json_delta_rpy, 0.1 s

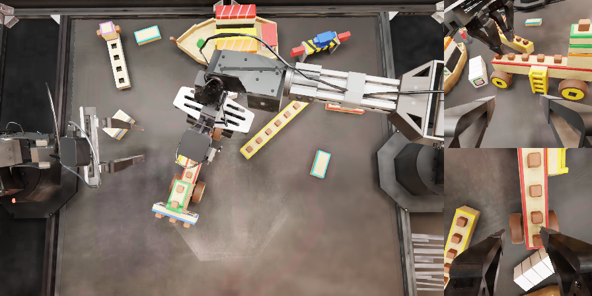R 89 35 99, -23 8 -97, 38 93 -1, 39. L 59 192 119, 9 -90 -44, -98 0 -21, 52. Camera -29 15 697, 13 0 -99, -1 -100 0

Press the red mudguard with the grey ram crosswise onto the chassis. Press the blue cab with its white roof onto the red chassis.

{"right": {"position": {"x": 2.9, "y": -14.0, "z": 1.6}, "rotation": {"roll": -0.2, "pitch": -0.4, "yaw": -2.8}}, "left": {"position": {"x": 1.1, "y": 4.5, "z": 0.6}, "rotation": {"roll": 0.6, "pitch": 0.5, "yaw": 1.5}, "grip": 0.90}}
